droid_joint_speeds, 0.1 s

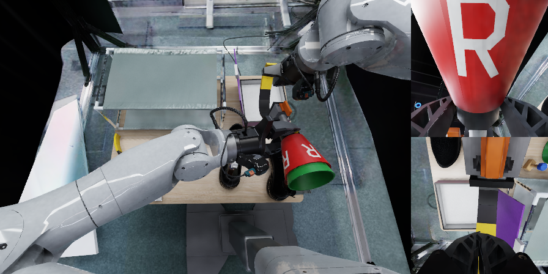R joints 15 -68 -13 -89 -4 -25 72, 486 -9 330, 24 5 -97, -2 100 4, 0. L joints 0 -15 27 -128 5 -22 2, 314 -7 355, 20 -96 -21, -37 13 -92, 45. Camera 165 202 792, 32 0 -95, -1 -100 0

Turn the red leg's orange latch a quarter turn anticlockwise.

[0.05, -0.09, 0.07, -0.05, 0.51, 0.05, 0.30, 1.00, 0.38, -0.10, 0.13, 0.17, 0.42, -0.05, 0.82, 1.00]
